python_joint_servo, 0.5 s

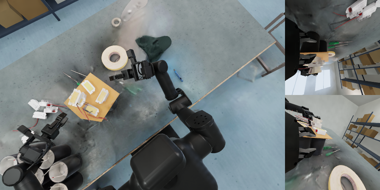R joints -28 -8 -5 -95 -119 72 -53, 511 -51 173, 47 80 -37, 17 -49 -86, 44. L joints -30 69 -19 -82 150 64 23, 483 305 174, 45 -75 -48, 11 -49 86, 44. Camera 188 -40 928, 18 -12 -98, -59 -81 -1
right.servo_j([-0.483, -0.145, -0.080, -1.662, -2.083, 1.264, -0.929])
right.gripper.move(0.044)
left.servo_j([-0.528, 1.196, -0.338, -1.429, 2.610, 1.111, 0.402])
left.gripper.move(0.044)

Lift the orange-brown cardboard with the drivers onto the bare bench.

right.servo_j([-0.524, -0.194, -0.005, -1.606, -2.122, 1.214, -0.901])
left.servo_j([-0.563, 1.187, -0.370, -1.402, 2.651, 1.118, 0.442])
